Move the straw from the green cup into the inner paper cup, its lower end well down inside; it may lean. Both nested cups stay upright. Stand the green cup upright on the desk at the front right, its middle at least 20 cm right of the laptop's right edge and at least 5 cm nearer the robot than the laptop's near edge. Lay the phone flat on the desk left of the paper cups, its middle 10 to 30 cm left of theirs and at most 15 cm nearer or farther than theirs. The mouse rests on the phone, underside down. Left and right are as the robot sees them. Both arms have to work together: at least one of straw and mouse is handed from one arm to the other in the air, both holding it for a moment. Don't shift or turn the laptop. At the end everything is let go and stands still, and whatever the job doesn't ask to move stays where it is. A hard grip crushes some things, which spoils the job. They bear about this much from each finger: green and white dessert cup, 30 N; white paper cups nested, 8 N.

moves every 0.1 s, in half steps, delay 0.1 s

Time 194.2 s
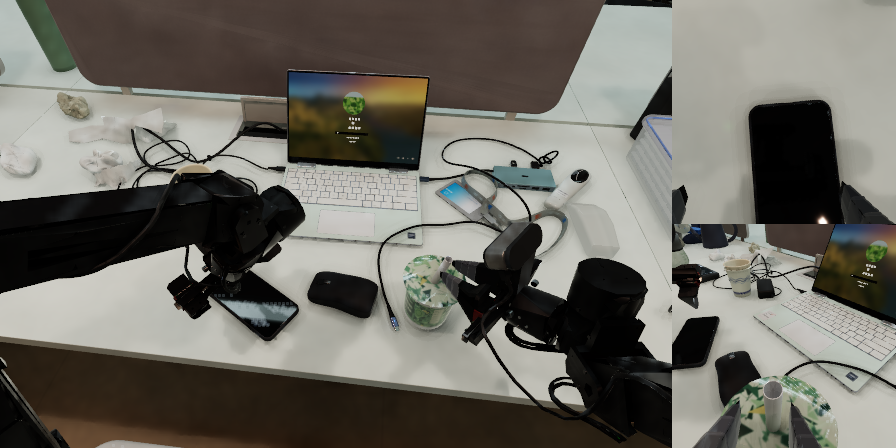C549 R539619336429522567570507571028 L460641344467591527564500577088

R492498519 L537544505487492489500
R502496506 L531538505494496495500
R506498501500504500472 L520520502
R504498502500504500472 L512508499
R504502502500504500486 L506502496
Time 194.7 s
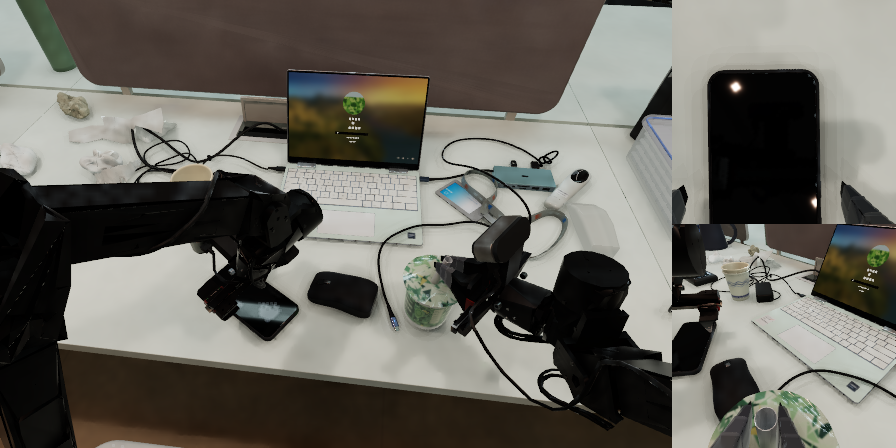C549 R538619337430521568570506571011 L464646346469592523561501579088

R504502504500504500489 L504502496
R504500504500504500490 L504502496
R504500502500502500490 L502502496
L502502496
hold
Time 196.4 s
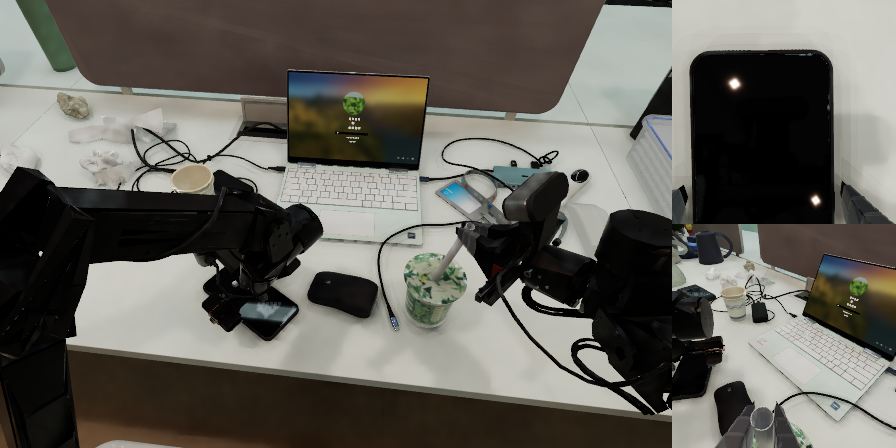C549 R542597337431520570572506569011 L464654345470593522561501579088

R503454492 L500502500
R500480494 L500502500500502500460
R498492496 L500502500500502500460
R498500496 L500502500500500500460
R496498498 L500502500500500500460
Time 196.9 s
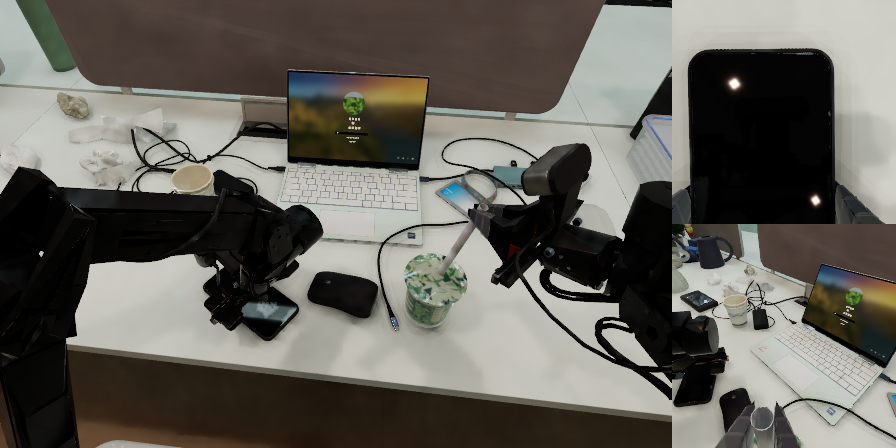C549 R543591336431521570572507569011 L464654345470593522561501579080

R496496498 L500500500500500500460
R496496498
R498498498
hold
hold
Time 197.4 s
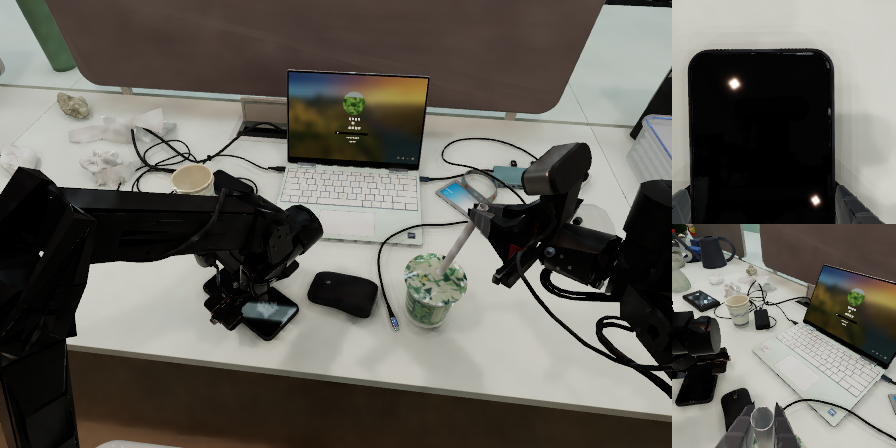C549 R542591336431521569571507570011 L464654345470593522561501579080

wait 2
R486500503500496500490 L494482502
R474500506500492498490 L488464505
R453500512500486496490 L453448512500486500490
R439498517502480496490 L418438523502476502490
R422504523501474494490 L382448528502464504490
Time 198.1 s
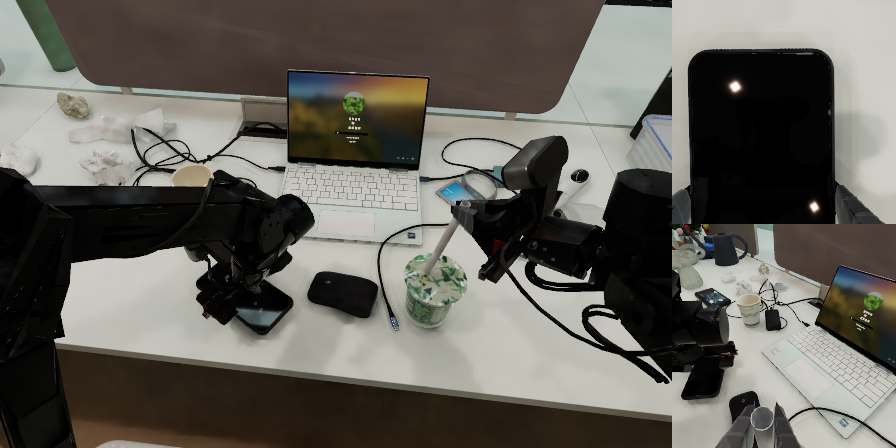C549 R532591339423523560563506578011 L454647347469594517552501585080

R408502524501470492490 L368460527502458504490
R400504524503468492490 L362472533502456504490
R400512522501466492490 L365480539502456504490
R401522522499466492490 L368488549502456504490
R401524520499466492490 L370500553500456504490
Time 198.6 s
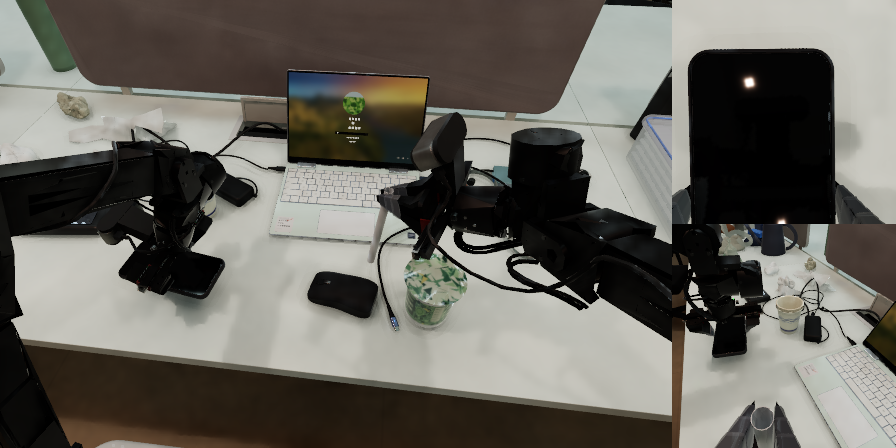C549 R510594345412528540542503591011 L426643355465593507520501598080

R403526518501466492490 L378506552500458504490
R403528518501466492490 L388508549500460504490
R415526515499470492490 L413512539500470502490
R429522512500474494490 L432516530500478502490
R448516506500480496490 L459522519500488502490
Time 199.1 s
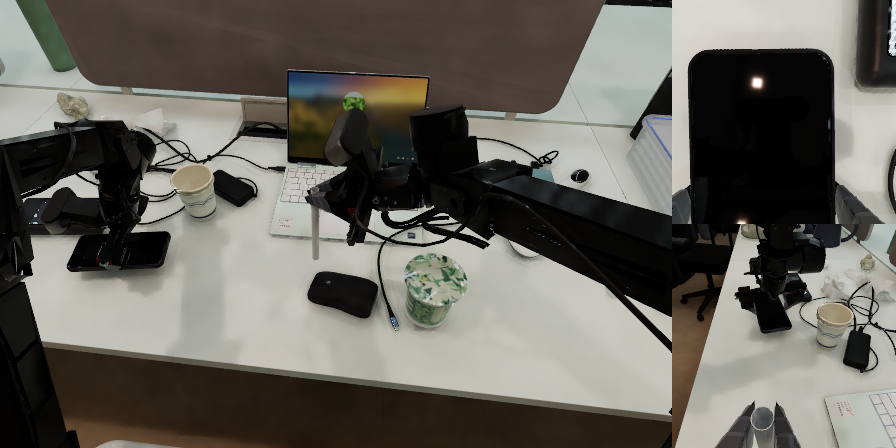C549 R487600351407534516517501599011 L400649366464593495490502600080

R462514503500486496490 L475530516
R482506497500492498490 L487526511
R494502497 L493522509
R500498496 L494506504
L494500502
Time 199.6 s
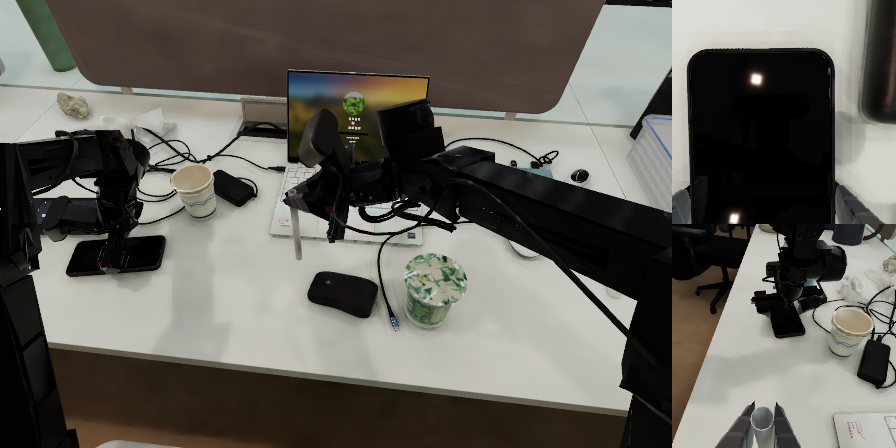C549 R484602352407535512513501599011 L399654367464593494489502599080

L494500502500500504514
L494500502500500504508
L494500502500500504506
L494498500
L494498500
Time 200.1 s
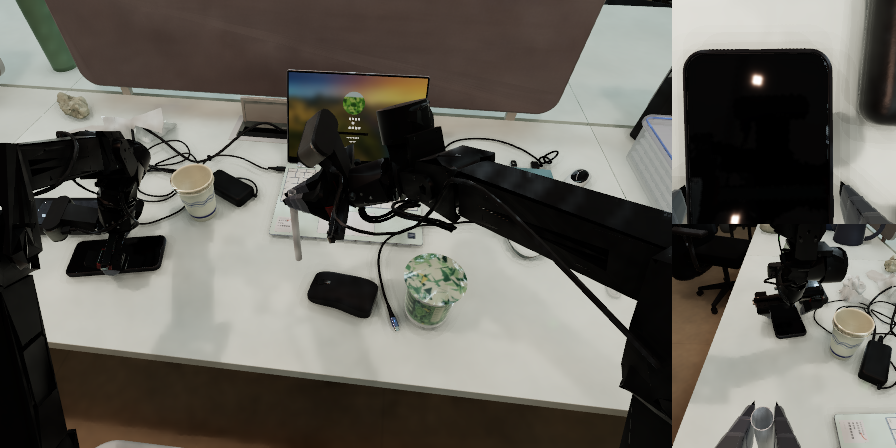C549 R484602351407535511512501599011 L399654368463593495489501599087

L496498500
hold
hold
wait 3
L500482498
L502462496
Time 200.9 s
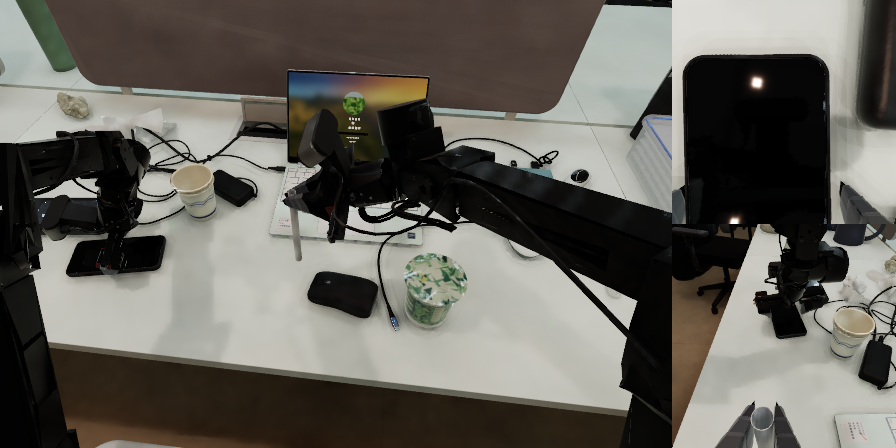C549 R484602351407535511512501599011 L398653368463593495489501599087

L515432489510520503500
L529408484521540506500
L549416490533560509500
L562440495537572511500
L570454498539578511493
